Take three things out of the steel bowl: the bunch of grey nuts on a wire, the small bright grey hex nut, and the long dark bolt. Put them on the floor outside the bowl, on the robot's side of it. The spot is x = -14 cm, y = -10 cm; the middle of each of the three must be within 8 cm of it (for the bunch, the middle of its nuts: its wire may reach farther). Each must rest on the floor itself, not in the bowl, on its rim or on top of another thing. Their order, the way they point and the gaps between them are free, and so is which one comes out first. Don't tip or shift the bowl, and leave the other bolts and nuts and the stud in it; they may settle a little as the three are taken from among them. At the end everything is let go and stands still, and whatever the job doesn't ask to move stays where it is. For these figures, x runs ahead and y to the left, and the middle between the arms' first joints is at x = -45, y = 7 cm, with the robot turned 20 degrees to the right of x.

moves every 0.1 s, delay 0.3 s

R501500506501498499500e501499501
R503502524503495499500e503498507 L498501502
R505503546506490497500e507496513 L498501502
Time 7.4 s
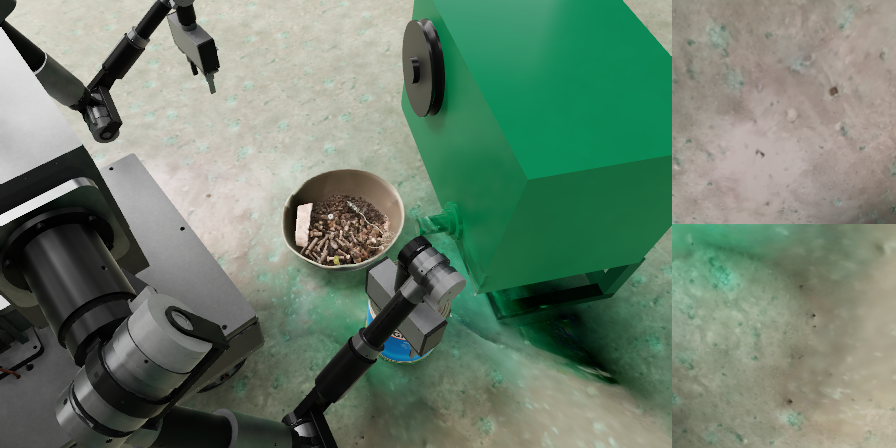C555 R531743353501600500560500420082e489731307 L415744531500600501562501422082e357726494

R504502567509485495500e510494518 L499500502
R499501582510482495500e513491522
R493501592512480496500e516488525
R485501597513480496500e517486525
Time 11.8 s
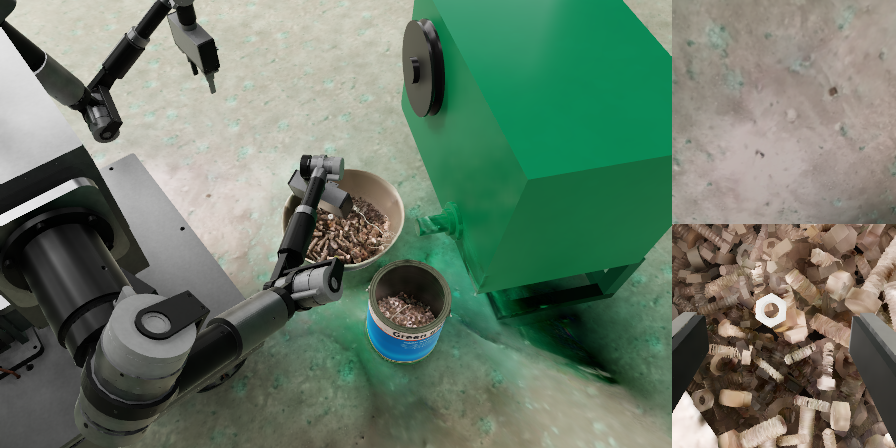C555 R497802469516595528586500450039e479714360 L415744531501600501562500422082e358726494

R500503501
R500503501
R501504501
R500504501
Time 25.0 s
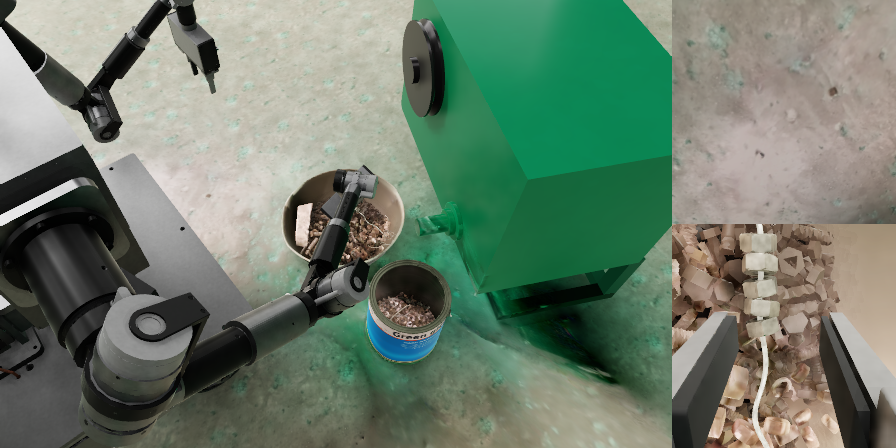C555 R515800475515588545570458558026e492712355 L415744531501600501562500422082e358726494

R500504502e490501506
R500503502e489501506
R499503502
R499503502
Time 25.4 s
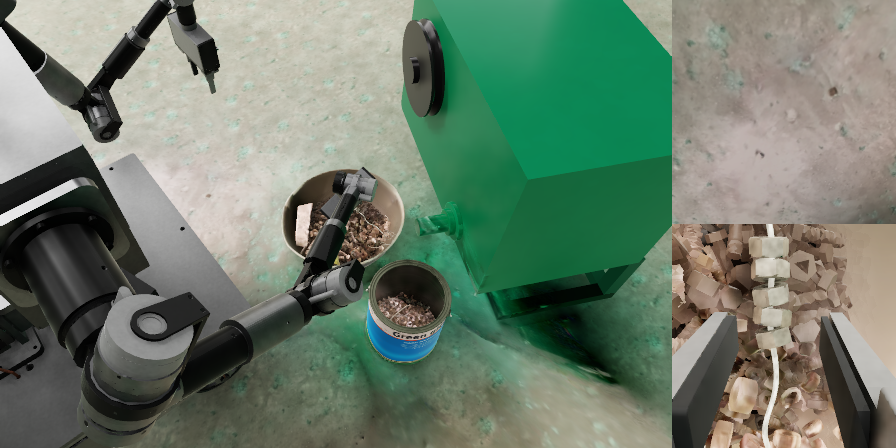C555 R515803475515588544570459558026e489712357 L415744531501600501562500422082e358726494

R500503501
R500502501
R500502501
R500502501
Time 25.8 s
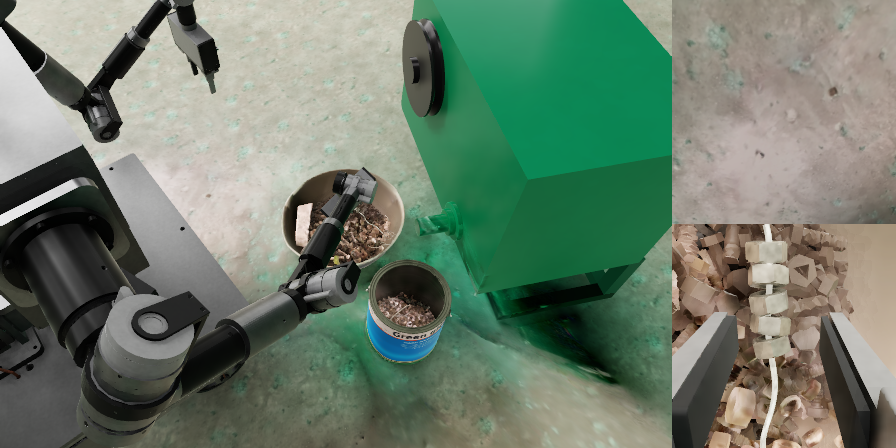C555 R515804475515588544570459558026e486712358 L415744531501600501562500422082e358726494

R500502501
R500502501
R500502501
R500502502
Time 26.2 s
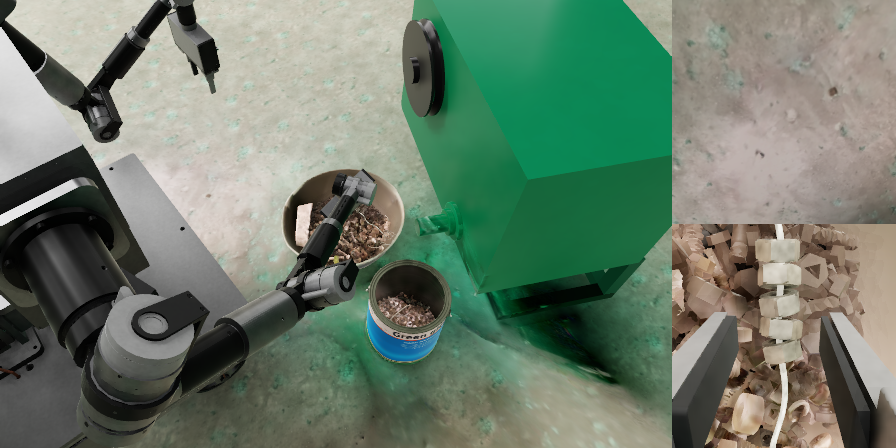C555 R515806475514589544570460558026e485712359 L415744531501600501562500422082e358726494

R500502502
hold
R501501501
hold
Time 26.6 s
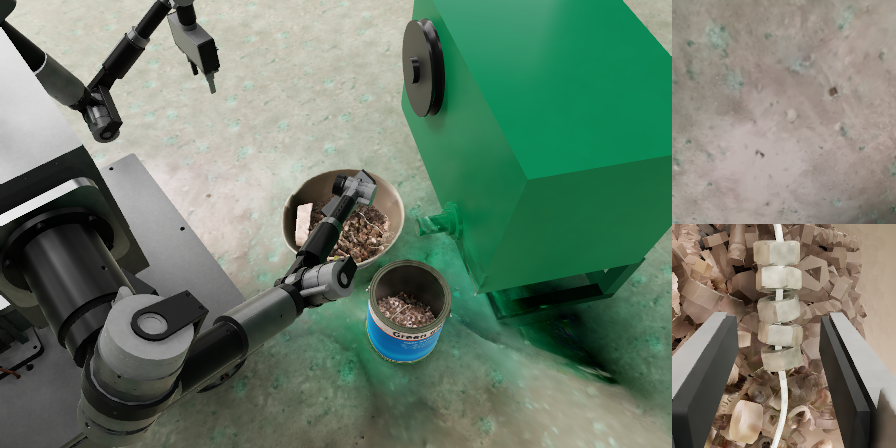C555 R515807476514589544570460558026e485711360 L415744531501600501562500422082e358726494

hold
hold
hold
R499500500500500500482
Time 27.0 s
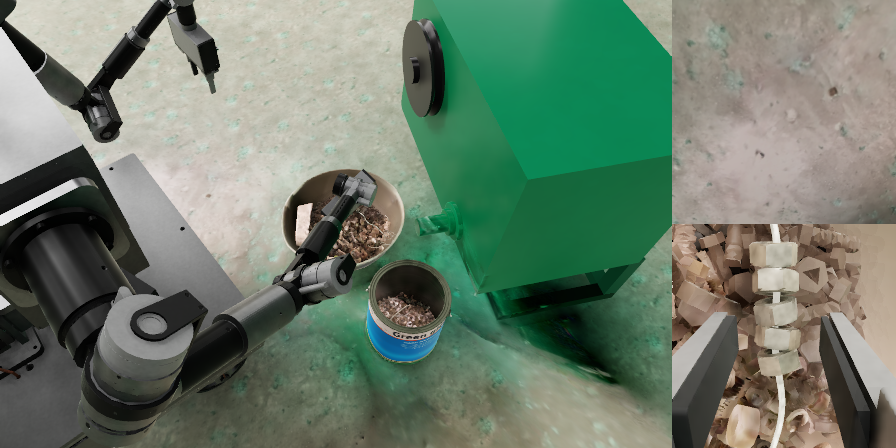C555 R515807476514589544570460558026e484711361 L415744531501600501562500422082e358726494

R500500500500500500482
R500501500500500500495
hold
hold
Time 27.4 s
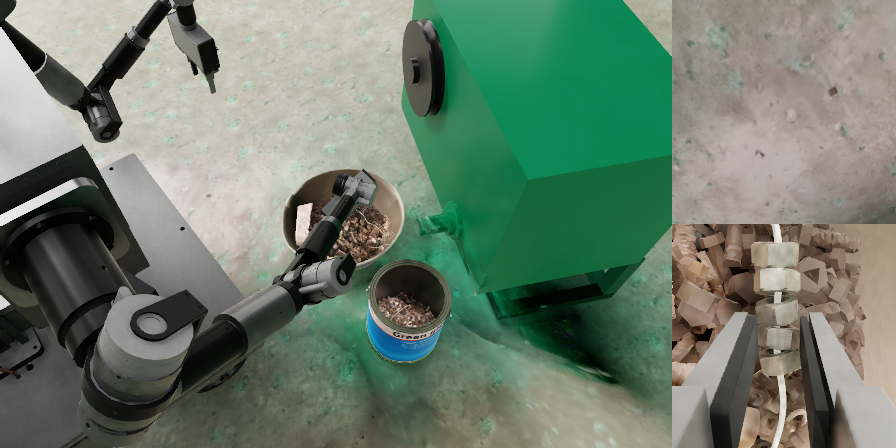C555 R515807476514589544570460558013e484711361 L415744531501600501562500422082e358726494

R500494500500500500505
R500488500
R500486500
R501487499
R501487500
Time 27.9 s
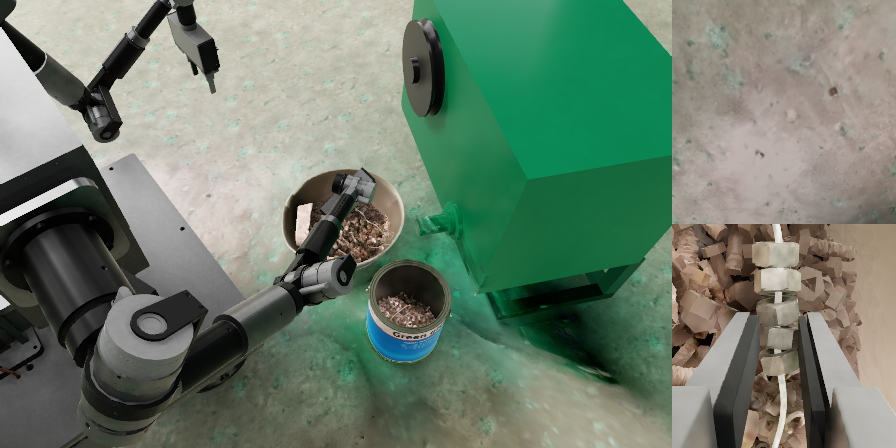C555 R514805477514588544570459559012e485711361 L415744531501600501562500422082e358726494

R501492501
hold
hold
hold
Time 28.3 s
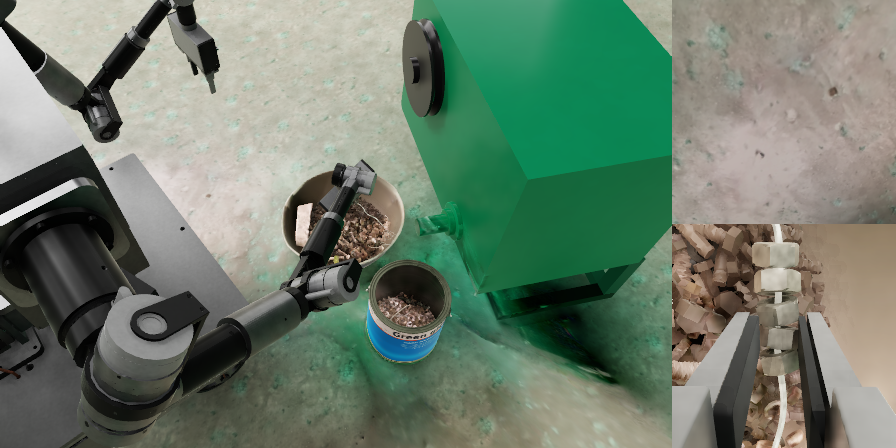C555 R514799478514588545570459559012e487711359 L415744531501600501562500422082e358726494

hold
R498499499500501501500e500500500
R494498497500501503500e502502496
R488496493500502505500e504506491
R483494487499504506500e505510485
R479492482499504507500e506512480
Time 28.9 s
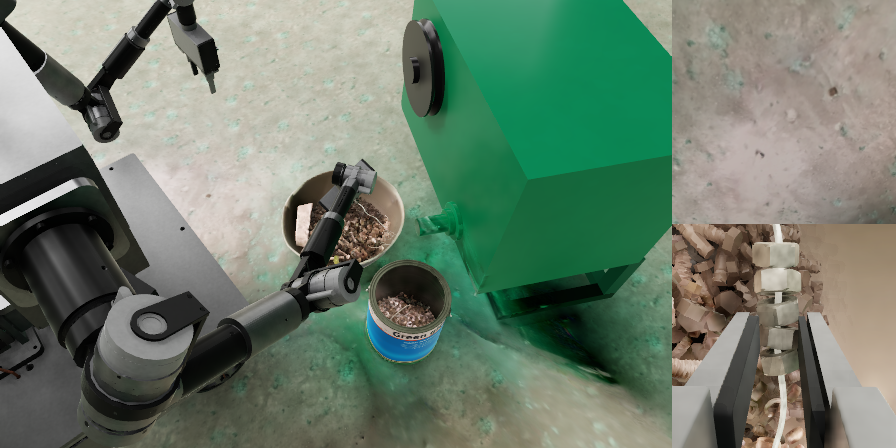C555 R514798477514588545571460558012e488712358 L415744531501600501562500422082e358726494

R475489477499504508500e508514474
R472488470498505509500e508515471
R469487464497505509500e507515468
R466485458497505509500e507515465
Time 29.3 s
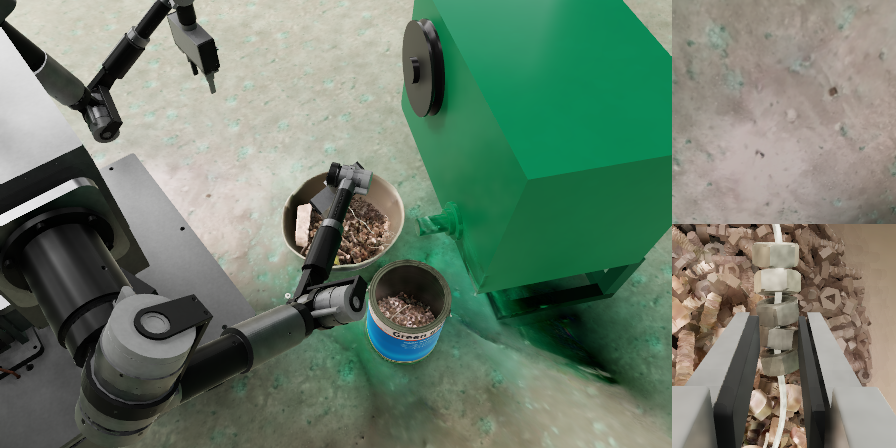C555 R505795471507590543577468555012e490716351 L415744531501600501562500422082e358726494

R466484453496505508500e507515462
R466485447495504507500e505513462
R466484444495504506500e504512461
R469485442494504505500e503510463
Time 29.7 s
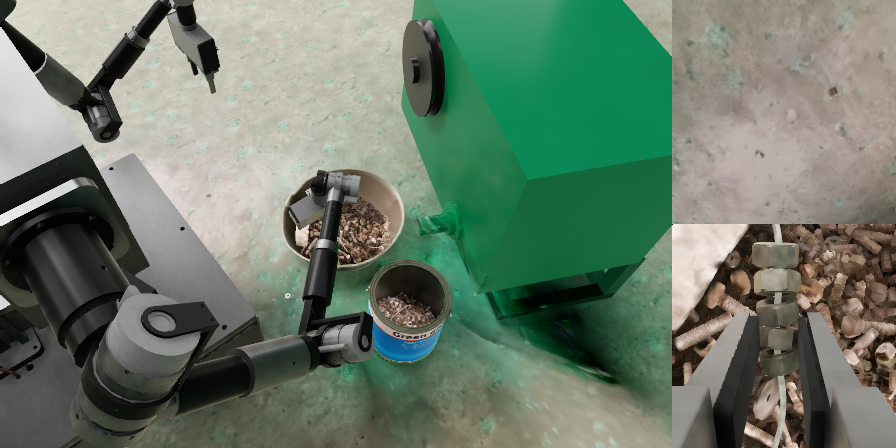C555 R491788454497592538585482549012e494722337 L415744531501600501562500422082e358726494

R471486444495504504500e502508465
R474487447495503502500e501507468
R478489452495502501500e501505473
R482491461496502501500e501503477
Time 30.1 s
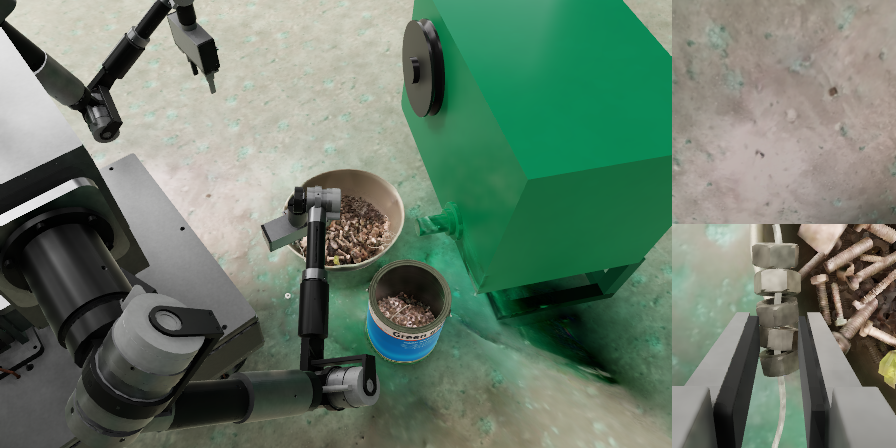C555 R476781430491595530590494544012e495727321 L415744531501600501562500422082e358726494

R488493470497502501500e500502483
R493496483e500501489
R498499494e500500496
hold
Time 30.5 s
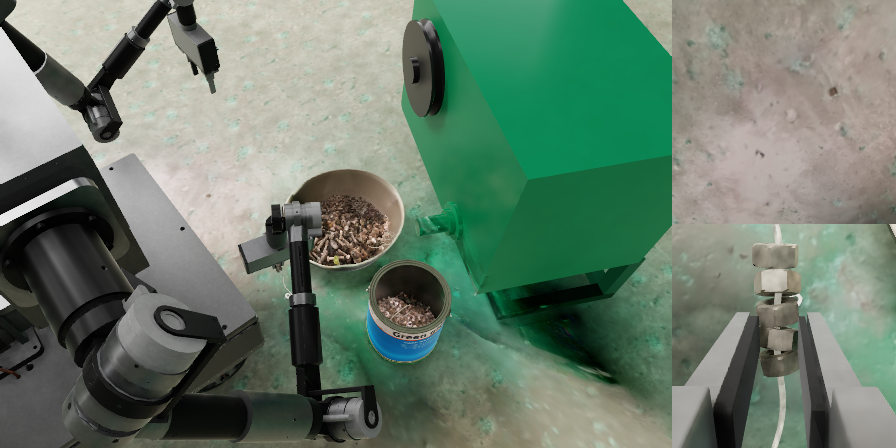C555 R467776411490597524591499541012e496729311 L415744531501600501562500422082e358726494

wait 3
R500511503e495503498
R501540510501501501500e482510494
R502572510e468516488
R499591499e460518485
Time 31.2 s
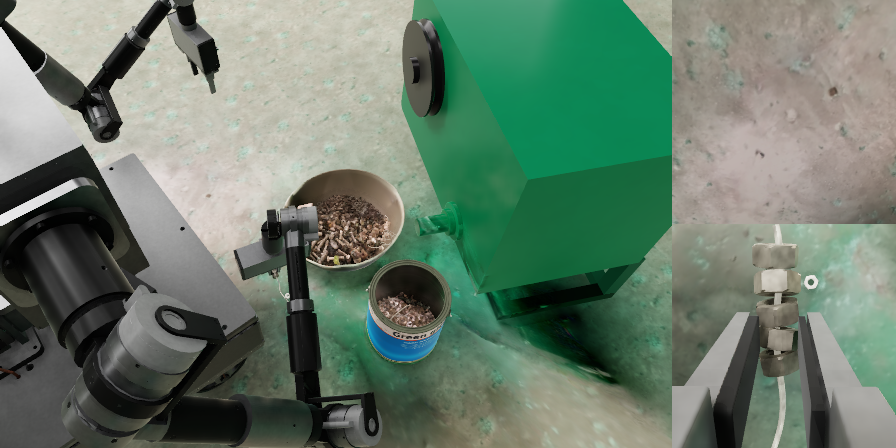C555 R466777408490597523592500540012e494730307 L415744531501600501562500422082e358726494

R495588487498500500500e462515486
R494560484e474509490
R495523491e490503496
R498504498
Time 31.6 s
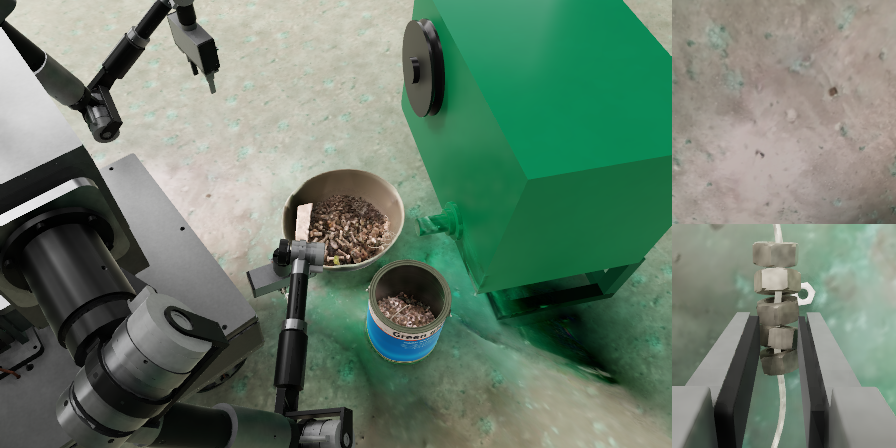C555 R468807410490596525592499539012e483735303 L415744531501600501562500422082e358726494

hold
hold
hold
R500501500
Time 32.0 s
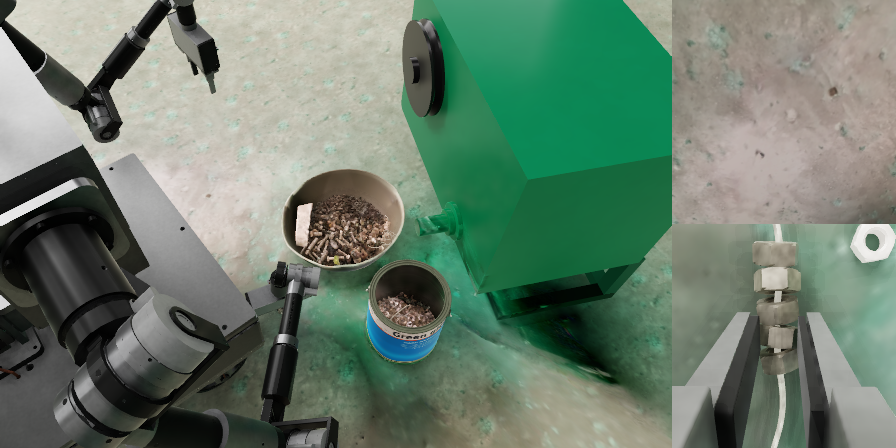C555 R466819406490597523592501539012e477737300 L415744531501600501562500422082e358726494

R500502500
R500502500
R500502500
R500503500
R500503500
R500503500
R500503500
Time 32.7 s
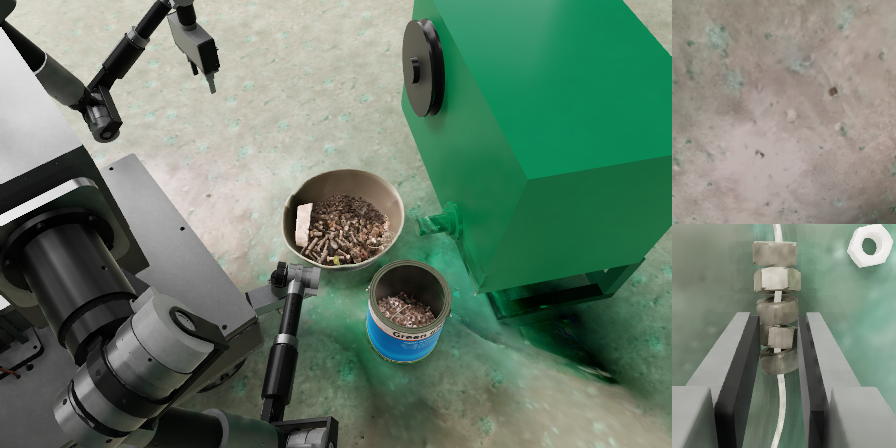C555 R466819406490597523592500539012e477737300 L415744531501600501562500422082e358726494

hold
hold
hold
hold
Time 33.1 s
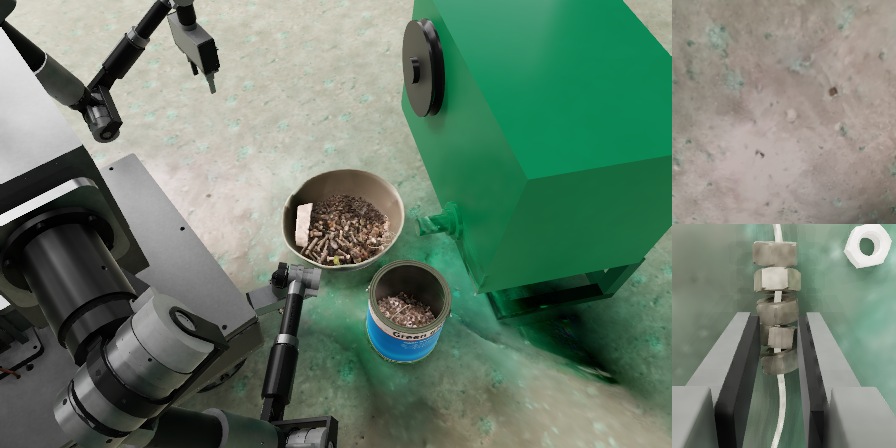C555 R466820406490597523592500539012e477737300 L415744531501600501562500422082e358726494

R500500500500499500519
R500500500500499500519
hold
hold
hold
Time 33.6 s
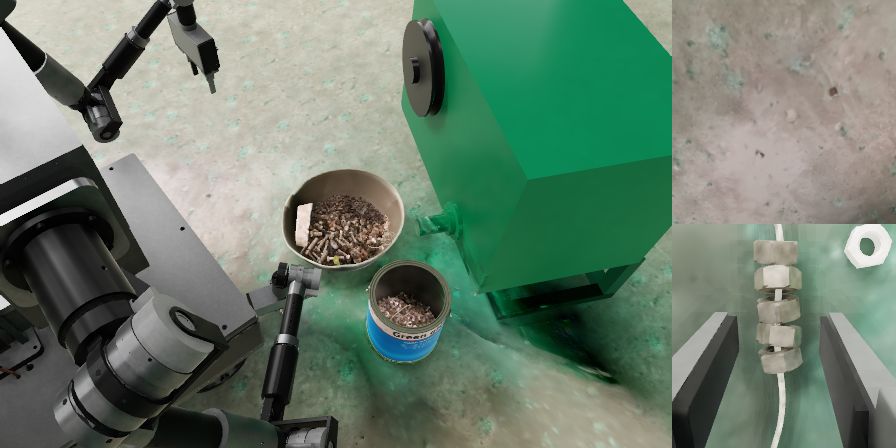C555 R466820406490597523592500540028e477737300 L415744531501600501562500422082e358726494

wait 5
R510479512e514495511
R527432533500501500500e544482531
R536398543e564468544
R527417529e552470534
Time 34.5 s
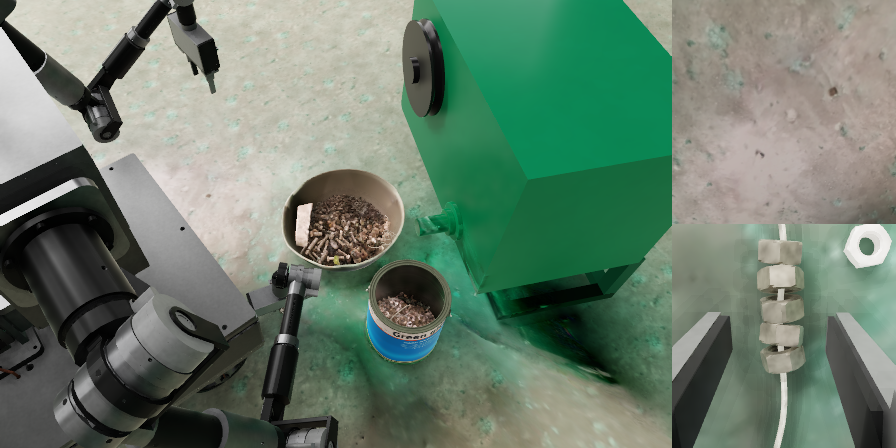C555 R466819407489597522592501540030e480736302 L415744531501600501562500422082e358726494

R514463513e523485515
R504494502
hold
hold
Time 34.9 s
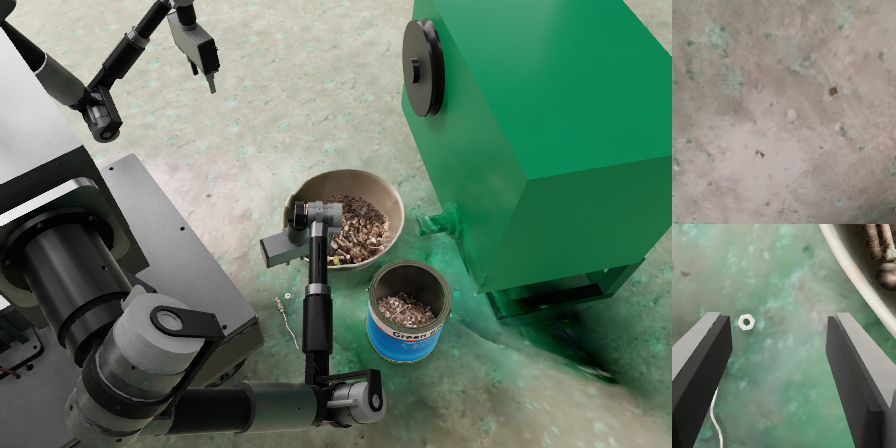C555 R477786422490596525592500540030e498727316 L415744531501600501562500422082e358726494

hold
R502502502499502500500e500499505
R508506509496509501500e499497516
R514511517492517502500e497494529
R517514523490523501500e496491540
R517514525489527501500e494488545
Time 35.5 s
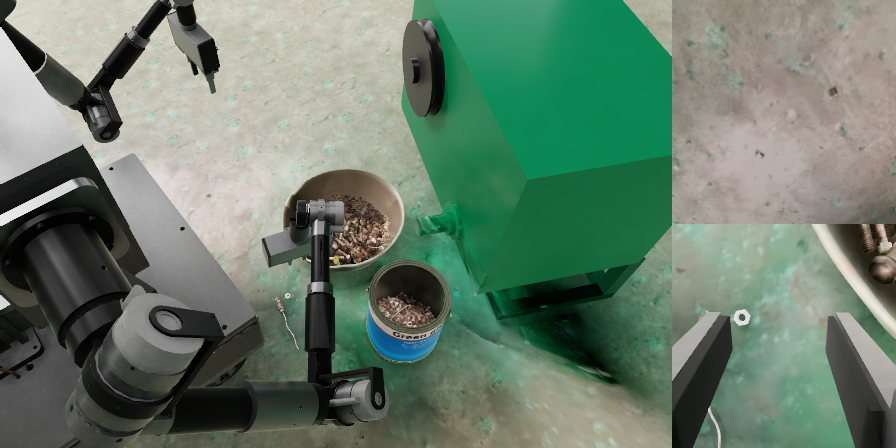C555 R478787421490597522593501536030e499726318 L415744531501600501562500422082e358726494

R517512524489528500500e492485546
R515509520489527499500e491484544
R511507515490524498500e490484538
R508504511493518498500e492487530
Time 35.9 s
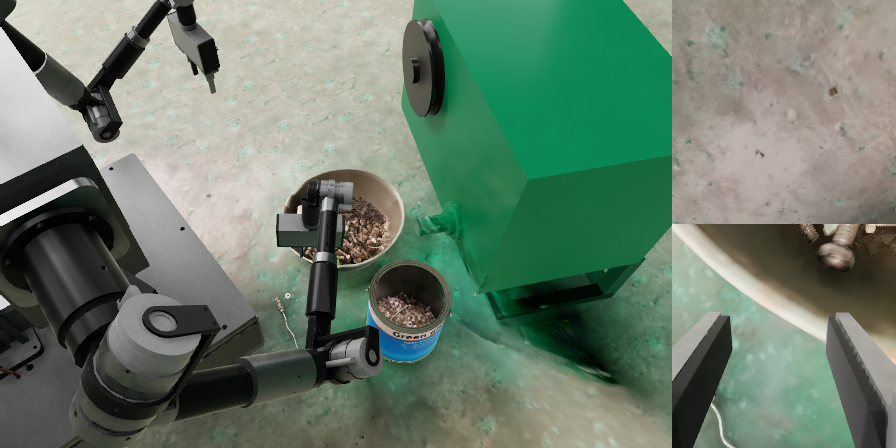C555 R486793430494599510600506498030e497722333 L415744531501600501562500422082e358726494

R504502506496510499500e495492517
R501500503498504499500e497497507
hold
hold
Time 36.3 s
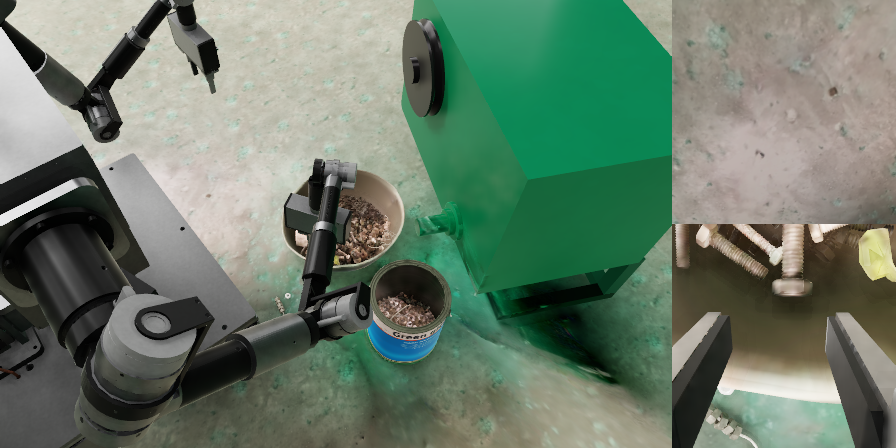C555 R490796435497600498594502466030e493716348 L415744531501600501562500422082e358726494

hold
hold
R500506499
R501512499
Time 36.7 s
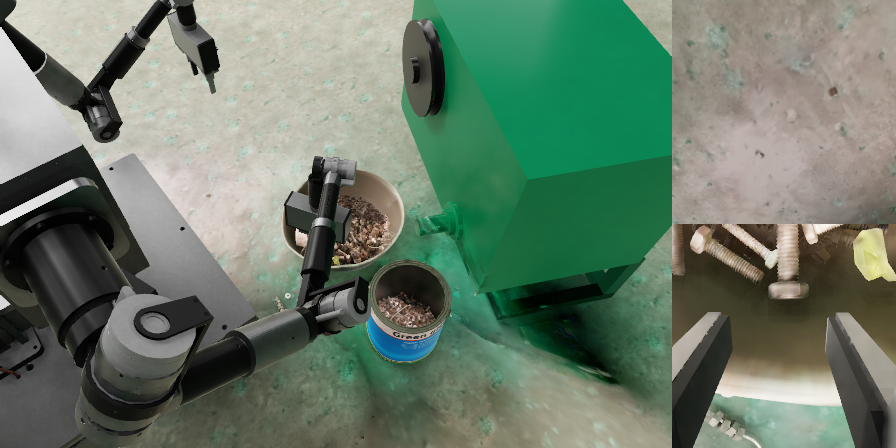C555 R491797436498600497593500464030e492716350 L415744531501600501562500422082e358726494

R500512499
R500510499e488507500
R500510499e487507500
R497510500
R498509500
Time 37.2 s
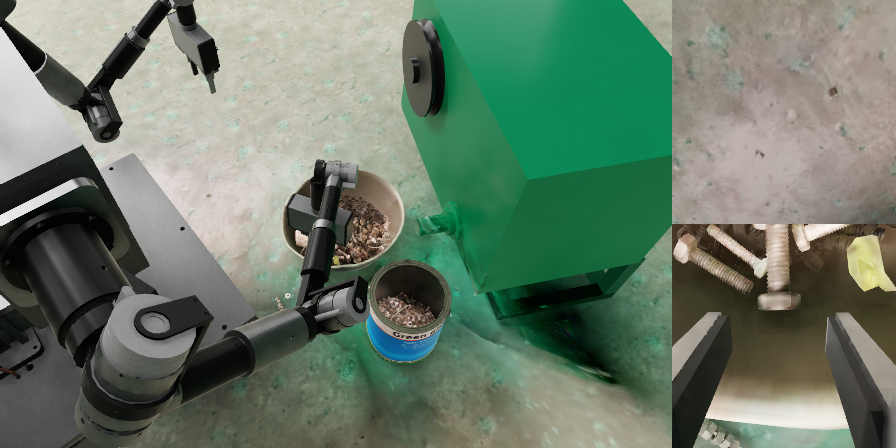C555 R492800436499600496593499463030e492716350 L415744531501600501562500422082e358726494

R499507499
R500506499
R500506499
R500505500
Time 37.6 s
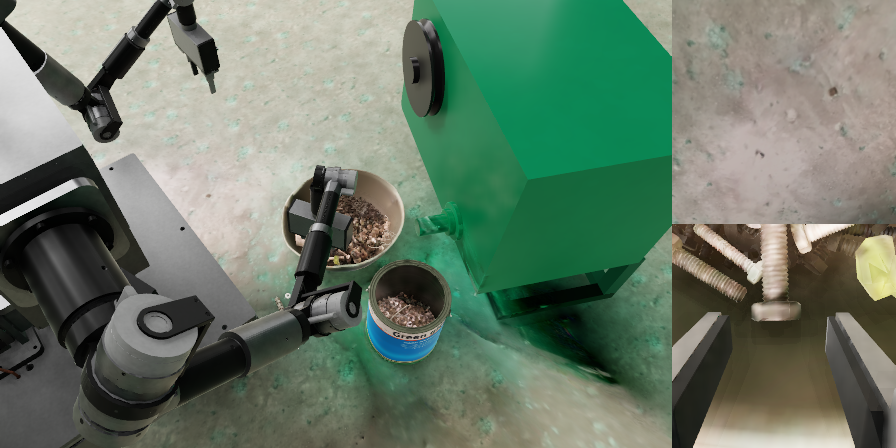C555 R492804435499600496593500463030e488718350 L415744531501600501562500422082e358726494

R500504500
R500504500
R500504500e494503500
R499504499e493503500
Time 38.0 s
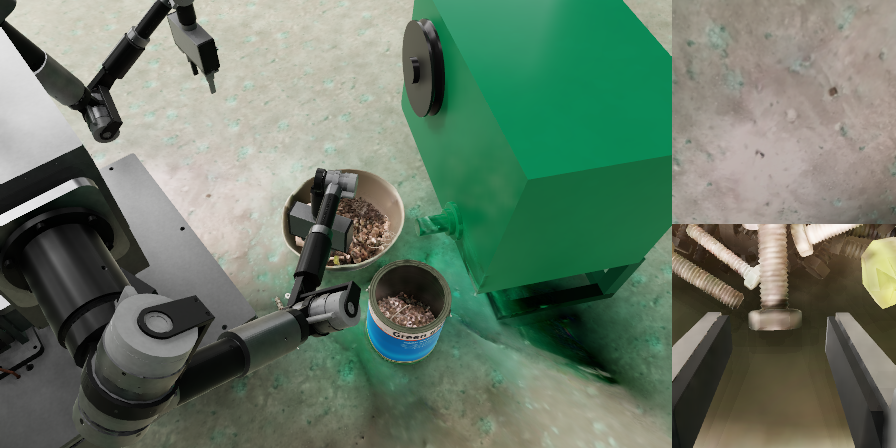C555 R492806435499600496593500463030e487718350 L415744531501600501562500422082e358726494

R498504500
R500504500
R500503500
R499502500
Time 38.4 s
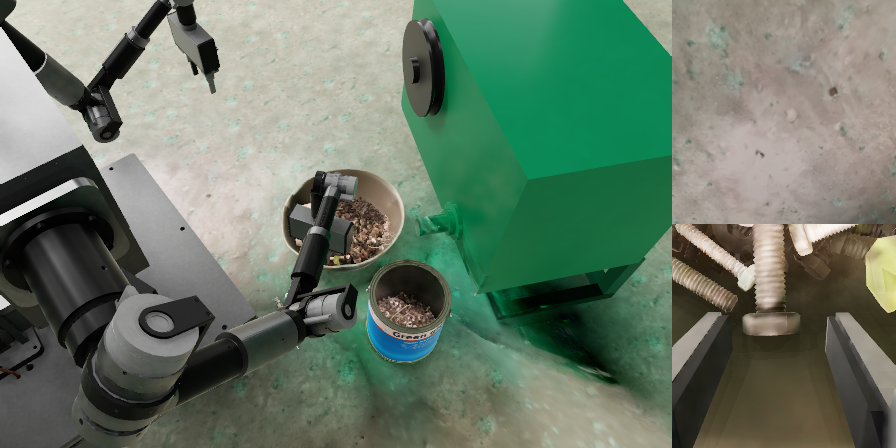C555 R492808435499600496593499463030e486719350 L415744531501600501562500422082e358726494

R499502499
R500502499
R500503500
R500503500
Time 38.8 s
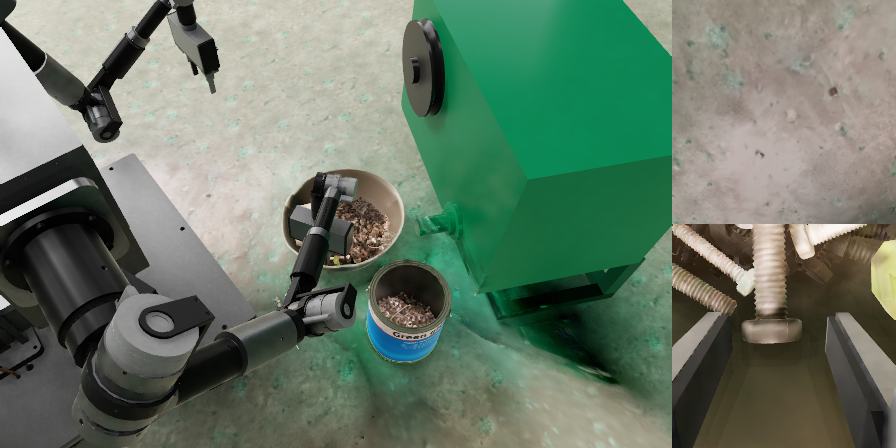C555 R492809435499600496593499463030e485719351 L415744531501600501562500422082e358726494

R500502500
R500502500
R500502500
R500503500
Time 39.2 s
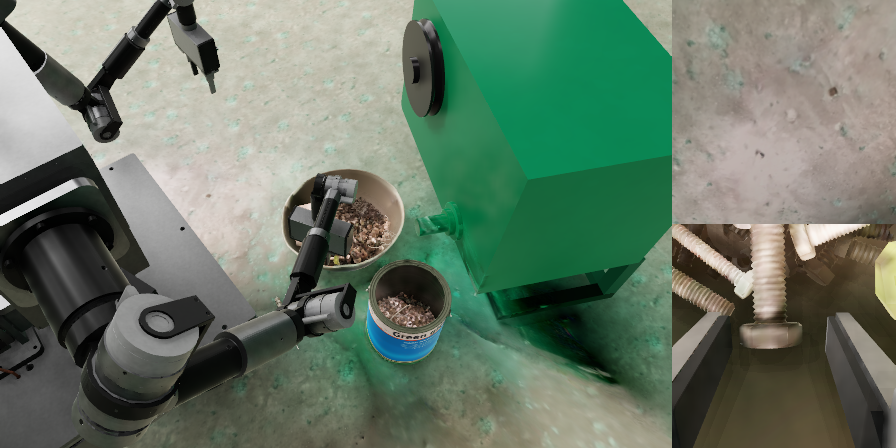C555 R492810435499600496593500463030e485719351 L415744531501600501562500422082e358726494

R500502500
hold
hold
hold
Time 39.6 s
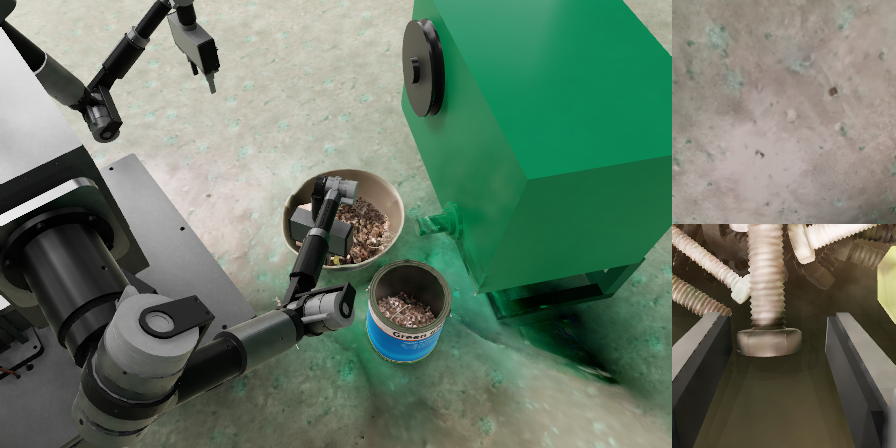C555 R492811435499600496593500463030e485719351 L415744531501600501562500422082e358726494

hold
R499500500500500500481
R499500500500500500481
R500501500500500500494
R500500500500500500494
R500500500500500500494
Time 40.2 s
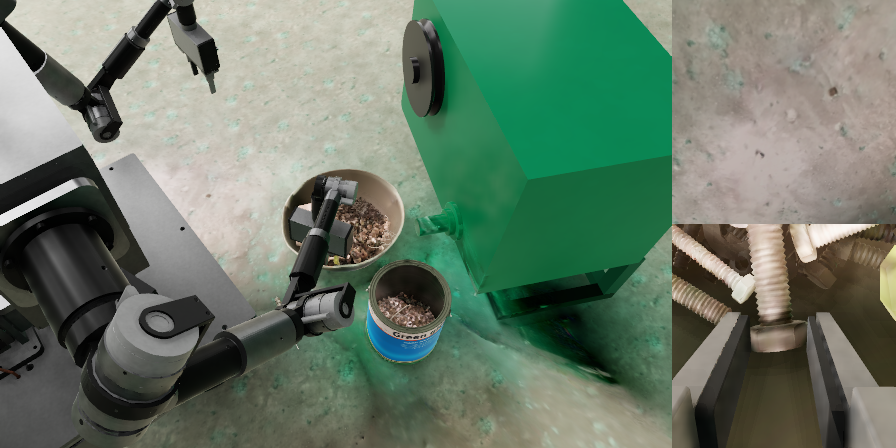C555 R492811435499600496593500463018e485719351 L415743531501600501562500422082e358726494

R500494500500500500504
R500488500
R501487500
R500486501
R501486500
R501487500
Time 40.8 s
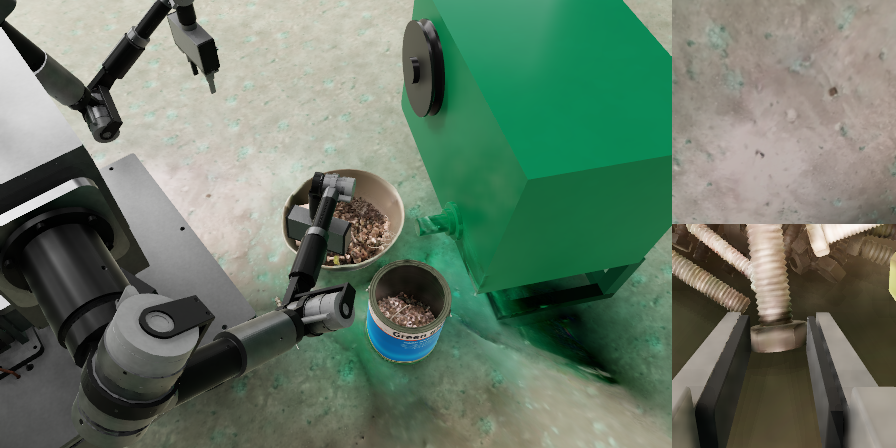C555 R491808435499600496593500464018e485719351 L415743531501600501562500422082e358726494

R500488500
R500487501
R501486501
R501486501
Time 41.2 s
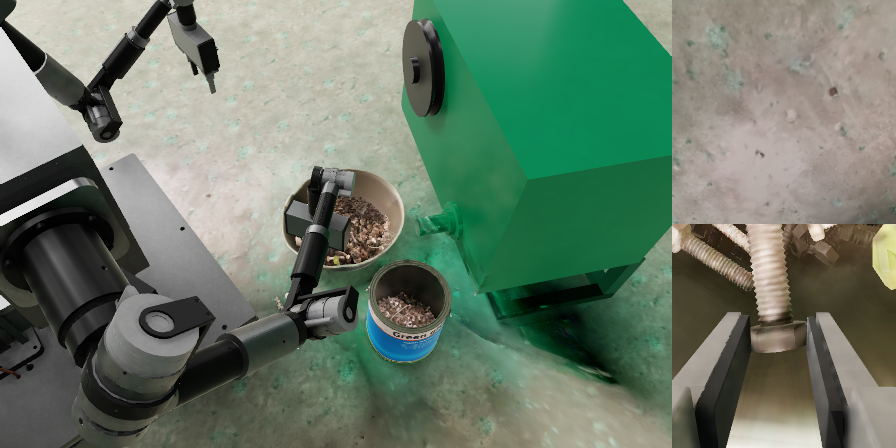C555 R490803435499600496593500464018e487719349 L415743531501600501562500422082e358726494

R501487500
R501487500
R500493501
hold
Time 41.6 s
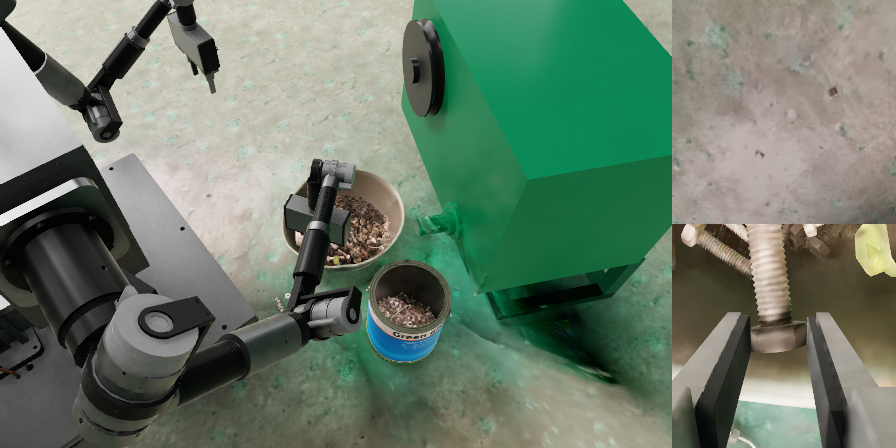C555 R490797435499600496593499464018e488718349 L415743531501600501562500422082e358726494

hold
hold
R498499500501498500500e502501497
R491495501504493499500e505503491
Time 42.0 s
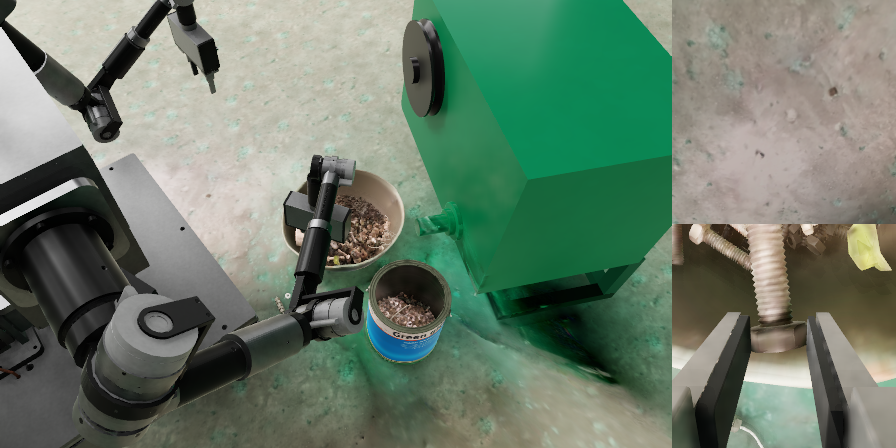C555 R491795435499600496593499464018e489718348 L415743531501600501562500422082e358726494

R480492499506486498500e508506484
R467491493507481498500e510508478
R456492484507478499500e512508474
R449494476506477500500e512507473
R449496471504478500500e510506476
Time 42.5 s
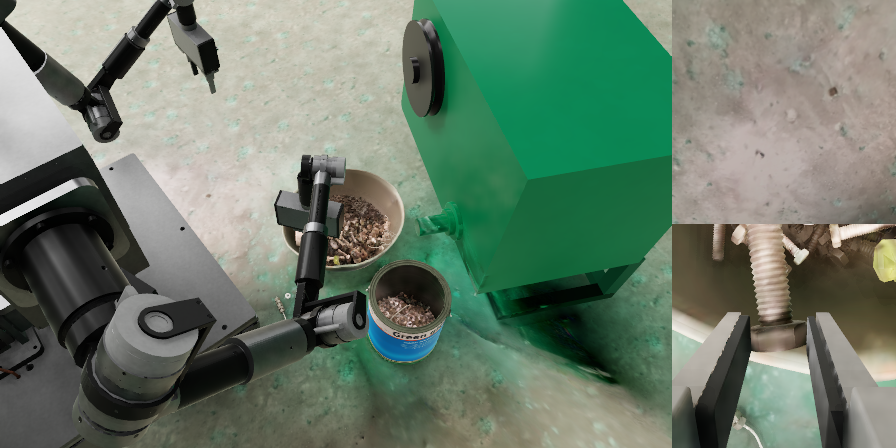C555 R485791436501600503598500478018e492719344 L415743531501600501562500422082e358726494

R457498471503482501500e508505480
R473500480502489501500e505503486
R491501491500497500500e502501495
R499500498
